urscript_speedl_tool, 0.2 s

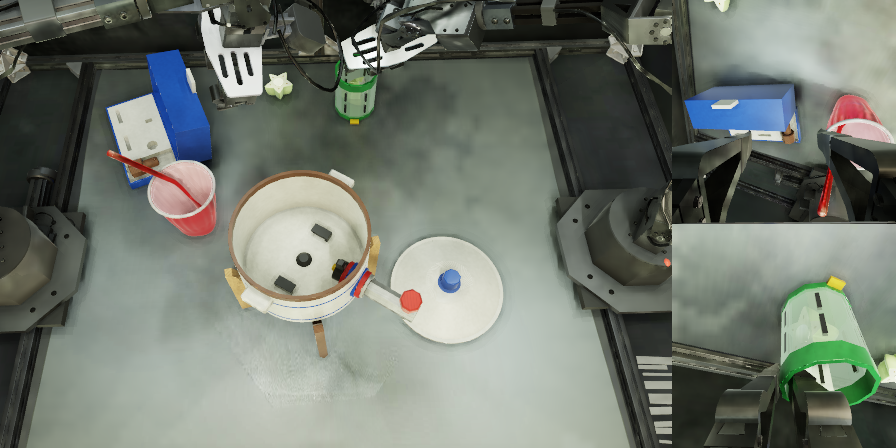R 60 697 644, -19 88 43, -92 -1 -38, 4. L -163 563 493, -26 95 16, 25 23 -94, 51. Camera 778, 0 90 44, 100 0 0

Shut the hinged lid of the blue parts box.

speedl(in_tool([-0.008, -0.006, -0.021, 0.00, 0.00, 0.00]), a=5) # right
rq_move(255) # right
speedl(in_tool([-0.010, -0.097, 0.102, -0.25, -0.29, -0.03]), a=5) # left
rq_move(9) # left
